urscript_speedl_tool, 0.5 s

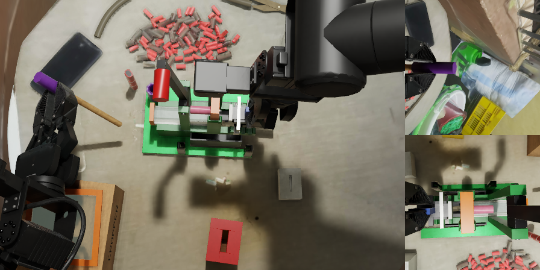R 89 872 225, -13 99 0, 5 0 100, 9. L -227 809 236, -1 31 95, 85 -50 17, 18. Camera 1005, 0 98 21, 100 0 0

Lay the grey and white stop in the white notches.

speedl(in_tool([-0.001, 0.001, 0.022, 0.00, 0.00, 0.00]), a=5) # right
rq_move(255) # right
speedl(in_tool([-0.019, 0.141, 0.011, -0.20, 0.22, 0.61]), a=5) # left
rq_move(255) # left
